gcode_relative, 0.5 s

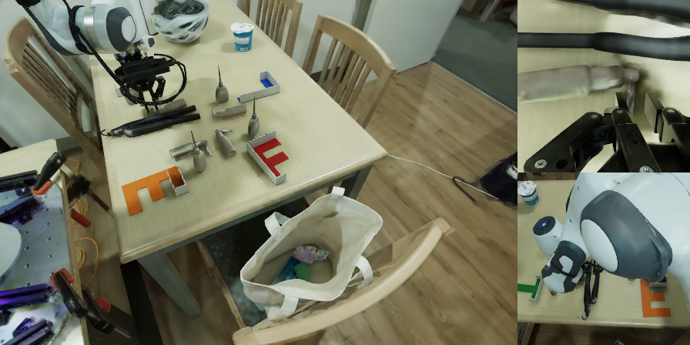R 409 372 25, -1 -6 -100, -100 0 1, 24. Camera 353 -426 584, 31 54 -78, 87 -50 0

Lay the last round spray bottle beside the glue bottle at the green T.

G91 G1 X-0.2 Y0.1 Z-2.0 A0.0 B0.0 C0.0 S23.9
